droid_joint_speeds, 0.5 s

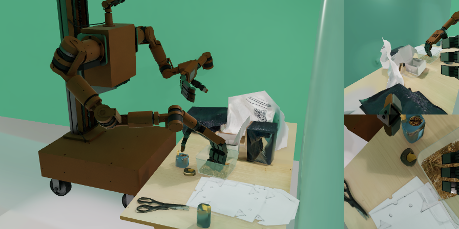R joints 144 -78 -128 -50 66 52 -43, 519 -169 104, -56 -44 -70, -83 20 53, 114, tips -128 -31 147, -224 -161 111, -201 -193 108, -173 -218 95. L joints -97 -54 -119 84 -105 -135 -20, 411 432 268, 93 2 -36, 15 -93 32, 121, tips -131 38 143, -217 178 106, -192 209 104, -162 233 93. Camera 982 -1742 915, -32 88 -34, 94 34 0

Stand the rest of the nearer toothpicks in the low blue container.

[-0.02, 0.00, 0.00, -0.06, -0.08, -0.02, 0.11, 0.00, 0.000, 0.000, 0.000, 0.000, 0.000, 0.000, 0.000, 0.000, 0.000, 0.000, 0.000, 0.000, 0.00, 0.00, 0.00, 0.00, 0.00, 0.00, 0.00, 0.00, 0.000, 0.000, 0.000, 0.000, 0.000, 0.000, 0.000, 0.000, 0.000, 0.000, 0.000, 0.000]
